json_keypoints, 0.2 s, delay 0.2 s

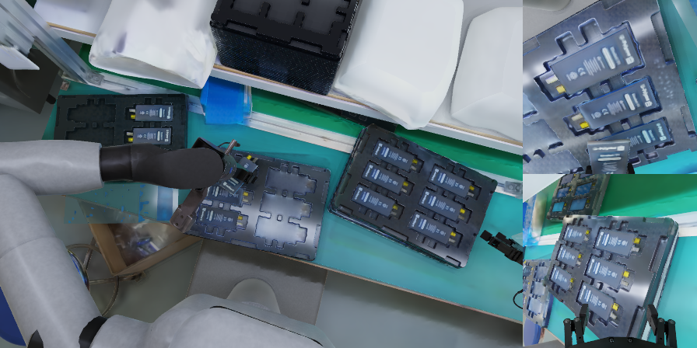R 342 -469 122, 47 63 -62, 17 -75 -64, 71. L 350 117 69, 20 -18 -96, 37 93 -9, 42. Camera 184 22 998, 18 5 -98, 27 -96 0
{"right": {"points": [285.8, -545.1, 195.5, 334.4, -435.1, 150.7, 349.6, -502.9, 92.5]}, "left": {"points": [326.5, 138.0, 185.0, 361.3, 145.9, 66.2, 338.5, 88.0, 72.2]}}

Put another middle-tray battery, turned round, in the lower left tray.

{"right": {"points": [285.9, -545.3, 195.5, 334.5, -435.4, 150.8, 349.8, -503.1, 92.6]}, "left": {"points": [314.9, 212.7, 187.6, 324.0, 239.4, 68.4, 348.9, 196.6, 71.0]}}
